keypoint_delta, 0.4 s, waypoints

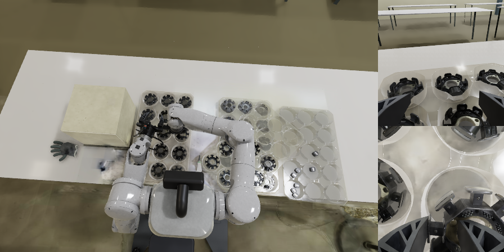R -50 1134 380, 0 100 0, 100 0 2, 26. L -179 1074 471, 23 28 93, 97 1 -24, 80. Camera 1201, 2 94 35, 100 -2 0

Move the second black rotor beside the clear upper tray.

R613500516514500508484500487 L500500500501500500501500500
